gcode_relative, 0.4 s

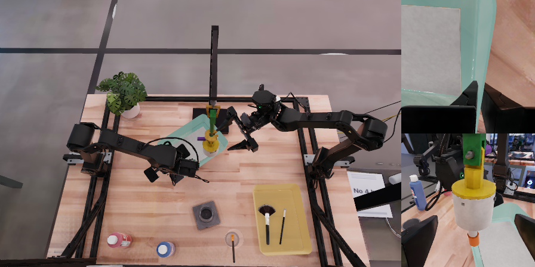R 60 -61 225, -45 87 -20, 89 46 -1, 79. L 20 160 82, 35 11 -93, -59 80 -13, 2. Camera -296 12 1025, 43 2 -90, 1 -100 -1

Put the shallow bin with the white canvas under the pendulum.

T1 G91 G1 X0.0 Y0.0 Z0.0 A0.0 B0.0 C0.0 S79.3
T2 G91 G1 X-9.3 Y-21.5 Z0.1 A0.2 B0.0 C-11.5 S0.0
